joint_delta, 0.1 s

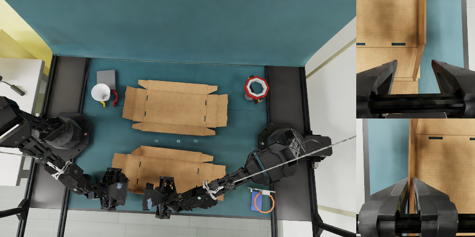R joints 29 34 -5 -31 35 53, -229 64 44, 2 57 -82, 100 -5 0, 3. L joints -48 0 43 40 32 -76, -210 184 55, -2 -49 -87, -100 5 0, 50. Camera -151 -23 1026, 24 1 -97, 5 -100 0

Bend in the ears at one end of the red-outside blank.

R495504507505504506497 L549496537520458524500
